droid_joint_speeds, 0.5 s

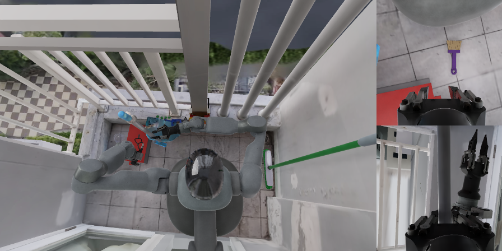R joints 12 75 -67 97 -116 -12 19, 268 337 556, -27 96 -1, -96 -27 -9, 23. L joints 56 41 26 -131 -10 -2 35, 133 443 356, -11 0 -99, -96 26 10, 40. Camera -11 6 1834, 26 7 -96, 4 -100 -7

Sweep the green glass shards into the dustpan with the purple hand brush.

[-0.03, 0.00, -0.03, -0.10, -0.06, -0.02, 0.33, 1.00, 0.11, -0.26, 0.23, 0.21, 0.22, -0.11, -0.24, 0.60]
